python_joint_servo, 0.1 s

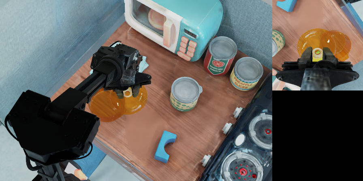R joints 18 4 32 2 51 -33, 265 91 107, 1 0 -100, -76 65 0, 23. Camera 7 -158 900, 31 27 -91, 65 -76 0
arm.servo_j([0.321, 0.069, 0.554, 0.041, 0.882, -0.583])
arm.gripper.move(0.023)

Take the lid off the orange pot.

arm.servo_j([0.219, 0.108, 0.519, 0.049, 0.883, -0.508])
arm.gripper.move(0.009)
